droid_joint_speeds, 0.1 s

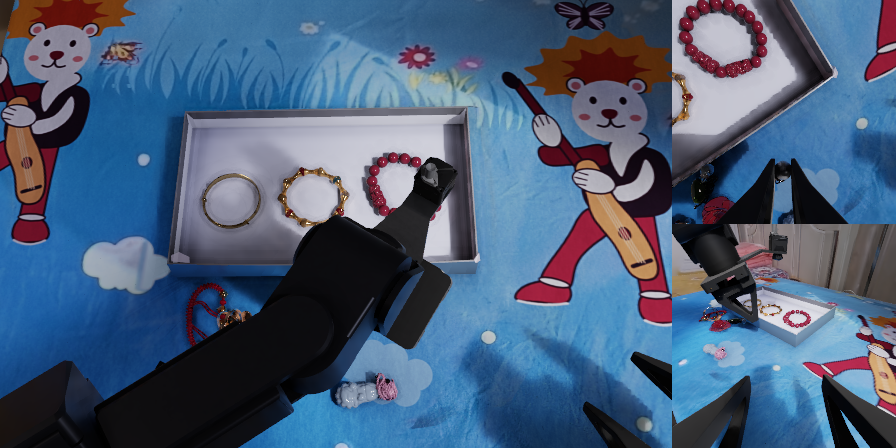R joints -3 42 14 -86 -35 36 -1, 428 -245 97, 69 70 -18, 71 -70 0, 55. L joints 48 -1 -63 68 41 24 -73, 518 -66 63, 29 -18 -94, -51 -86 0, 12. Camera 292 -60 681, 42 7 -90, 6 -100 -5

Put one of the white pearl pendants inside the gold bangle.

[0.00, 0.00, 0.00, 0.00, 0.00, 0.00, 0.00, 0.43, 0.05, -0.13, 0.10, -0.13, 0.02, 0.06, 0.00, 0.95]
